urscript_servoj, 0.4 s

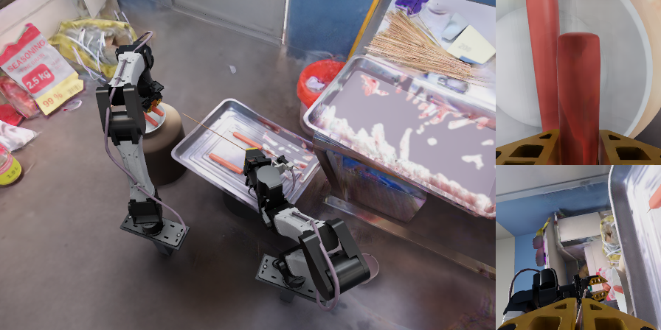R joints 46 64 15 44 9 100, 259 2 402, 79 60 -9, -17 8 -98, 2. L joints 25 115 104 -74 -3 -46, 362 413 346, 6 10 -99, 95 -31 3, 19. Camera -292 -201 1208, 52 20 -83, 35 -94 0
servoj([0.8062, 1.1187, 0.2554, 0.7709, 0.1549, 1.7400]) # right
rq_move(251) # right
servoj([0.4426, 2.0024, 1.8138, -1.2900, -0.0586, -0.8102]) # left
rq_move(204) # left

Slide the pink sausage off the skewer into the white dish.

servoj([0.8081, 1.1199, 0.2495, 0.7710, 0.1566, 1.7334]) # right
rq_move(255) # right
servoj([0.4638, 2.0726, 1.9109, -1.3107, -0.0888, -0.7842]) # left
rq_move(216) # left
